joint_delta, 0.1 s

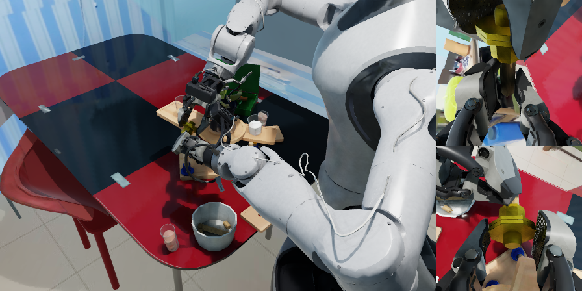R joints 18 -53 -13 -114 -9 10 41, 435 33 295, 42 57 -71, 90 -37 24, 45. L joints 25 -28 -4 -123 81 13 -19, 451 74 270, 74 -62 -26, -53 -29 -80, 14. Camera 308 780 851, 5 -77 -63, -100 -7 0

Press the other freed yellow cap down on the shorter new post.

R506515501485502499504455 L500500500500499499501486
